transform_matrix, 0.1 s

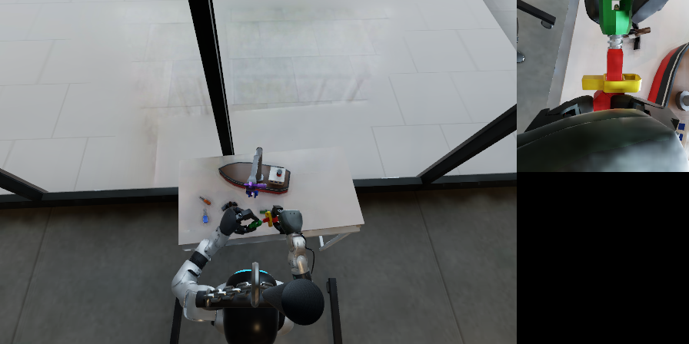R 280 -88 117, 22 56 -80, 89 21 40, 16, tips -28 73 131, -23 91 128, -57 44 58. L 253 -12 166, -8 -96 -28, 53 -28 80, 34, tips 24 56 122, 24 94 126, 50 34 46. Camera 26 -8 1100, 42 -2 -91, -2 -100 1
right matrix: -0.393 0.892 0.222 0.280 0.800 0.212 0.561 -0.088 0.454 0.398 -0.797 0.117; gripper: 0.016; thumb: -0.028 0.073 0.131; index: -0.023 0.091 0.128; middle: -0.057 0.044 0.058
left matrix: 0.844 0.530 -0.081 0.253 0.085 -0.282 -0.956 -0.012 -0.530 0.800 -0.283 0.166; gripper: 0.034; thumb: 0.024 0.056 0.122; index: 0.024 0.094 0.126; middle: 0.050 0.034 0.046

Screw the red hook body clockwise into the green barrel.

right matrix: -0.368 0.877 0.310 0.275 0.798 0.127 0.589 -0.084 0.477 0.464 -0.747 0.118; gripper: 0.000; thumb: -0.028 0.074 0.130
left matrix: 0.743 0.669 -0.019 0.251 0.134 -0.176 -0.975 -0.016 -0.656 0.722 -0.220 0.173; gripper: 0.040; index: 0.024 0.093 0.126
